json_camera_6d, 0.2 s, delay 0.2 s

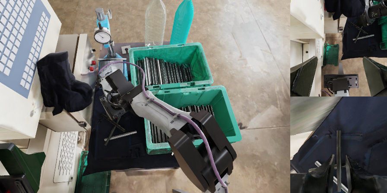R -142 74 694, -62 22 75, 61 -46 65, 20. L -246 115 318, -4 -47 88, 100 -4 2, 87. Camera 706, 0 -44 -90
{"right": {"position": [-0.142, 0.074, 0.694], "rotation": [-0.487, -0.861, -0.147, 0.612, -0.457, 0.646], "gripper": 0.020}, "left": {"position": [-0.246, 0.115, 0.318], "rotation": [-0.022, -0.882, -0.470, 0.999, -0.036, 0.022], "gripper": 0.087}}

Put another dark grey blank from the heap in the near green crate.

{"right": {"position": [-0.144, 0.095, 0.712], "rotation": [-0.516, -0.851, -0.097, 0.610, -0.445, 0.656], "gripper": 0.027}, "left": {"position": [-0.246, 0.115, 0.318], "rotation": [-0.021, -0.882, -0.470, 0.999, -0.036, 0.021], "gripper": 0.087}}
